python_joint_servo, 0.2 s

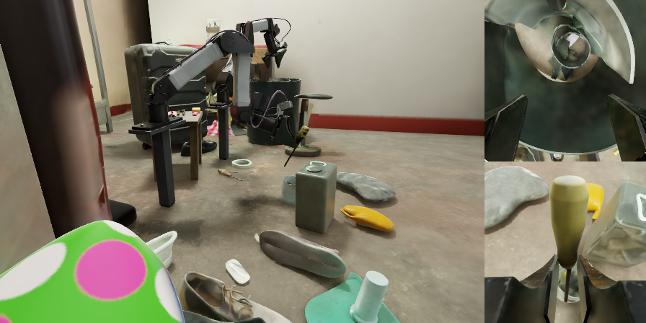R joints 41 146 55 70 45 6, 430 -62 221, 96 -10 -25, -7 -99 15, 20. L joints 73 130 142 -74 8 13, 162 754 501, 27 40 -88, 84 -54 1, 86. Camera 545 -1024 490, -30 89 -34, 95 32 0
right.servo_j([0.716, 2.548, 0.964, 1.230, 0.793, 0.106])
right.gripper.move(0.020)
left.servo_j([1.269, 2.272, 2.487, -1.300, 0.133, 0.231])
left.gripper.move(0.086)

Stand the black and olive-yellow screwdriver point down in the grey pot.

right.servo_j([0.622, 2.580, 1.070, 1.095, 0.801, 0.198])
right.gripper.move(0.000)
left.gripper.move(0.087)
